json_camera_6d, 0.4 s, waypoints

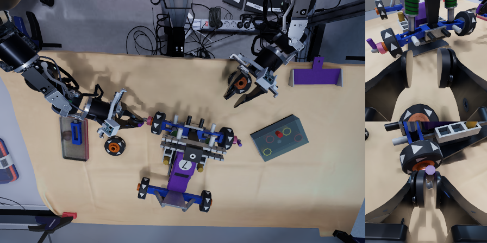R -133 3 607, 80 30 53, -51 79 33, 10. L 138 -59 557, -62 72 32, -78 -60 -18, 29. Camera 679, -2 34 -94
{"right": {"position": [-0.133, 0.003, 0.607], "rotation": [0.321, 0.530, -0.785, -0.512, 0.794, 0.327], "gripper": 0.010}, "left": {"position": [0.138, -0.059, 0.557], "rotation": [-0.058, 0.361, -0.931, -0.781, -0.597, -0.183], "gripper": 0.029}}

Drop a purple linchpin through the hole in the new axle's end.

{"right": {"position": [-0.130, -0.002, 0.609], "rotation": [0.329, 0.531, -0.781, -0.505, 0.798, 0.330], "gripper": 0.000}, "left": {"position": [0.138, -0.059, 0.557], "rotation": [-0.059, 0.362, -0.930, -0.781, -0.597, -0.182], "gripper": 0.029}}
